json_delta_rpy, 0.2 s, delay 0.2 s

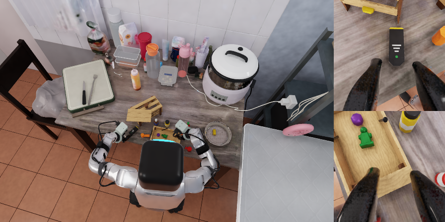R 330 -84 71, 36 51 -78, 82 -57 1, 37. L 327 226 38, 57 -45 -69, -62 -78 -1, 38. Camera -176 -20 1191, 51 1 -86, 6 -100 2

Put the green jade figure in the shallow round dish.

{"right": {"position": {"x": -1.6, "y": 6.8, "z": -2.7}, "rotation": {"roll": -0.2, "pitch": 0.3, "yaw": 1.4}, "grip": 0.49}, "left": {"grip": 0.51}}
